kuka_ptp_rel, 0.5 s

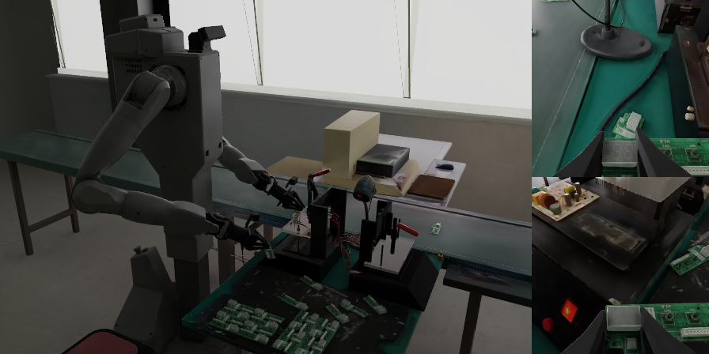R joints 23 -42 19 110 -27 -9 -1, 434 -206 99, 79 40 -46, 46 -89 2, 26. L joints -15 29 -29 -110 31 15 -33, 474 145 111, 89 -6 -45, -6 -100 0, 24. Camera 947 -1665 931, -31 89 -34, 94 33 0

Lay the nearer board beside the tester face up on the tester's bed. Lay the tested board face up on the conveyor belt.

R: PTP_REL {A1 -1.52, A2 14.80, A3 4.54, A4 0.71, A5 5.60, A6 -5.89, A7 -19.39}
R: GRIP(13.7)
L: PTP_REL {A1 -5.50, A2 5.19, A3 9.71, A4 4.35, A5 4.02, A6 -6.65, A7 7.26}
L: GRIP(13.2)
